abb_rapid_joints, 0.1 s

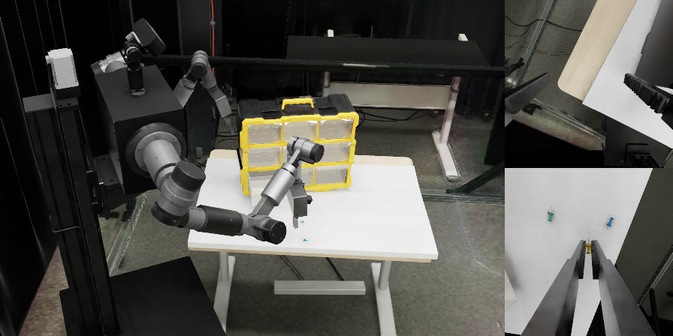R joints 148 -99 -116 -62 18 114 43, 432 -127 51, 6 1 -100, -23 -97 -2, 7. L joints -109 -84 107 -134 -8 134 -24, 392 401 139, 30 1 -95, 2 -100 0, 92. Camera -256 -1453 1286, 31 76 -56, 93 -38 0
T_ROB_R: MoveAbsJ [147.7,-98.7,-116.3,-62.0,18.0,113.7,43.4], vmax, fine, tool0;
T_ROB_R: g_MoveTo 7.3;
T_ROB_L: MoveAbsJ [-109.0,-84.5,106.9,-134.0,-7.6,133.9,-23.5], vmax, fine, tool0;
T_ROB_L: g_MoveTo 92.0;

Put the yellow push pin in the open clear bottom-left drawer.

T_ROB_R: MoveAbsJ [149.9,-101.7,-120.4,-64.9,19.1,113.6,33.4], vmax, fine, tool0;
T_ROB_R: g_MoveTo 0.0;
